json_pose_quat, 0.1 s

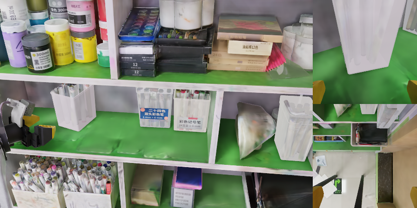R 277 -286 364, 47 -1 -88, 1 -100 1, 94. L 575 476 58, 82 -54 -18, -55 -84 2, 88. Camera -213 21 624, 86 10 -51, 12 -99 0
{"right": {"position": [0.277, -0.286, 0.364], "rotation": [0.005, 0.970, 0.006, 0.242], "gripper": 0.094}, "left": {"position": [0.575, 0.476, 0.058], "rotation": [0.189, 0.738, -0.215, 0.611], "gripper": 0.088}}

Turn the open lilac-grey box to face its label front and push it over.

{"right": {"rotation": [0.005, 0.970, 0.006, 0.243]}, "left": {"position": [0.598, 0.463, 0.055], "rotation": [0.192, 0.734, -0.217, 0.614], "gripper": 0.087}}
